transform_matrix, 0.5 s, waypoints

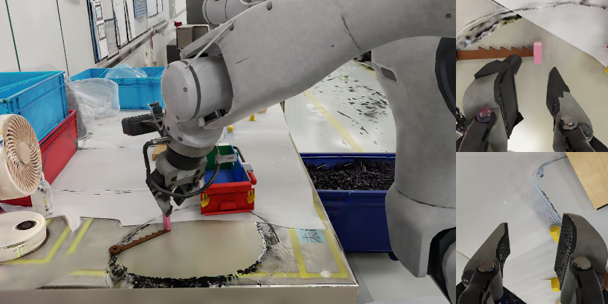R 443 -269 113, 4 7 -100, 79 -62 -1, 39. L 535 195 70, 29 -38 -88, -80 -60 -1, 19. Camera 447 791 400, -2 -93 -38, -100 2 0
right matrix: 0.615 0.787 0.038 0.443 0.784 -0.616 0.073 -0.269 0.081 -0.015 -0.997 0.113; gripper: 0.039
left matrix: 0.521 -0.802 0.293 0.535 -0.707 -0.597 -0.379 0.195 0.479 -0.010 -0.878 0.070; gripper: 0.019

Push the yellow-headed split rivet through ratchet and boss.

right matrix: 0.148 0.989 0.019 0.418 0.979 -0.149 0.143 -0.352 0.144 -0.003 -0.990 0.074; gripper: 0.033
left matrix: 0.281 -0.798 0.533 0.517 -0.376 -0.602 -0.704 0.216 0.883 -0.003 -0.470 0.061
